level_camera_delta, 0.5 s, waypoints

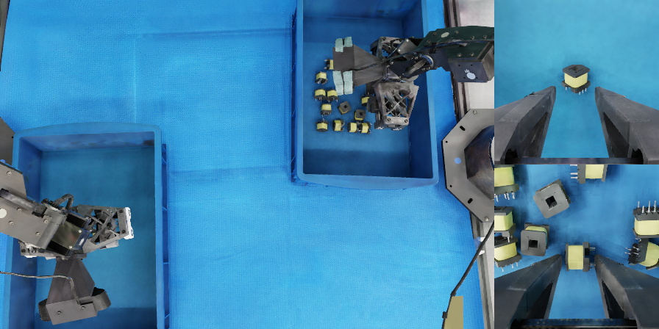R 256 777 289, -14 99 0, 1 0 100, 24. L -219 750 41, 0 100 0, -98 0 -19, 29. Camera 802, 4 98 21, 100 -4 0

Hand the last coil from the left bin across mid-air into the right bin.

R500485500500500500499 L500520500500500500501
